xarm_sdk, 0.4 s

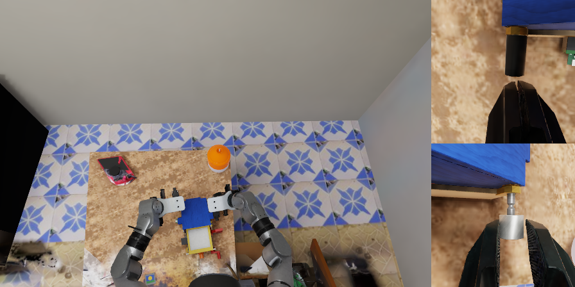R 374 -12 60, 29 56 -78, 90 13 42, 18. L 347 156 61, 25 -23 -94, -96 -17 -22, 0. Camera 73 13 1146, 44 -3 -90, -3 -100 2
right.set_servo_cartesian([374.5, -12.0, 59.8, 151.6, -27.5, 112.3])
right.set_gripper_position(184)
left.set_servo_cartesian([347.2, 156.4, 61.4, -167.0, -15.5, -83.5])
left.set_gripper_position(0)

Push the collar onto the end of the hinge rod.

right.set_servo_cartesian([369.7, 1.1, 56.9, 152.0, -27.7, 112.7])
right.set_gripper_position(0)
left.set_servo_cartesian([347.0, 155.1, 61.6, -166.7, -15.4, -83.8])
